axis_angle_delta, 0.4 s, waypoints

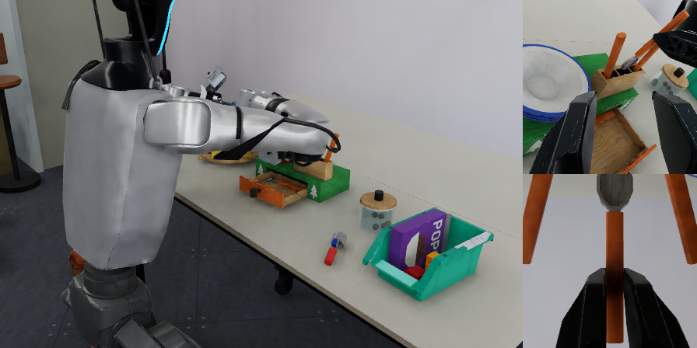R 371 -35 158, 91 4 -41, -4 100 1, 9. L 314 87 160, 69 -69 -22, -54 -69 47, 33. Camera -430 -789 526, 61 68 -40, 75 -67 0

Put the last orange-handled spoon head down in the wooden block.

right position: 0.5 -0.1 -1.3; rotation: -0.16 0.99 -0.05 6.8; gripper: 0.0
left position: 0.0 0.0 0.0; rotation: -0.65 0.18 -0.74 0.1; gripper: 3.3
